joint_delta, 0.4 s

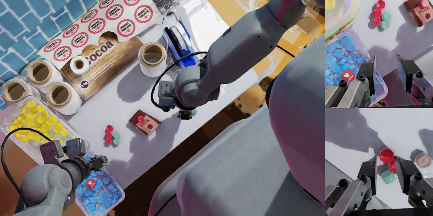R joints -21 67 -79 83 92 -37 40, 221 -37 26, -1 1 -100, 73 -68 -1, 26. L joints 52 -25 30 -99 -74 40 -3, 243 248 129, 0 -31 -95, -37 -88 29, 27. Camera 101 143 1280, 13 -10 -99, -62 -78 0

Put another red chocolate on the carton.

R526523448474523534482501 L500500500500500500500499
